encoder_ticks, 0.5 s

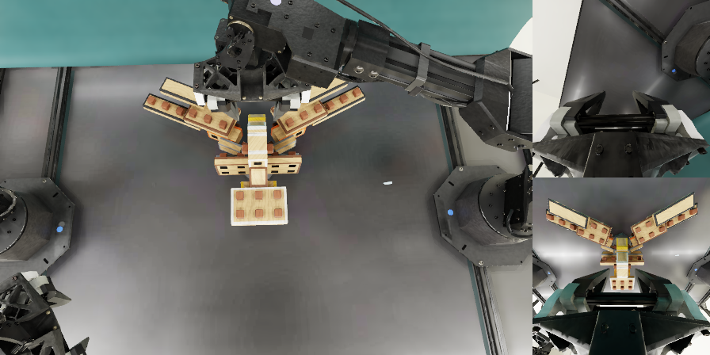R joints -16 26 -35 -2 99 74, 137 -5 224, 2 -2 -100, -1 -100 2, 54. L joints -43 -17 35 0 74 106, -166 281 149, 2 2 -100, 86 52 3, 60. Camera -120 -7 704, 29 -2 -96, -3 -100 1
1863,2349,1647,2030,3178,2895,54,1560,1854,2447,2052,2884,3255,60

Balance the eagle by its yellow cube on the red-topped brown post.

1865,2375,1528,2030,3271,2889,54,1560,1854,2447,2052,2884,3255,60
